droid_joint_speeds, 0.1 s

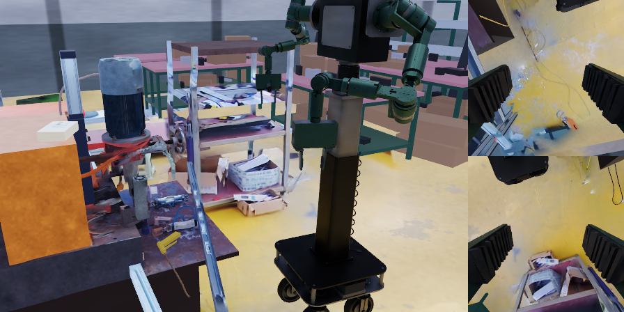R joints -165 56 149 -128 74 80 -73, 115 -586 360, 2 12 -99, 96 -28 -1, 71. L joints 57 52 -48 -93 -49 94 57, 418 448 364, 1 -1 -100, -96 27 -1, 71. Torso joints 273. Base. Camera 1153 1645 904, -32 -88 -34, -94 34 0

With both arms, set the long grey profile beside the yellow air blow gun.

[0.00, 0.00, 0.00, 0.00, 0.00, 0.00, 0.00, 0.12, 0.00, 0.00, 0.00, 0.00, 0.00, 0.00, 0.00, 0.13, 0.000, 0.045, 0.008, 0.01]
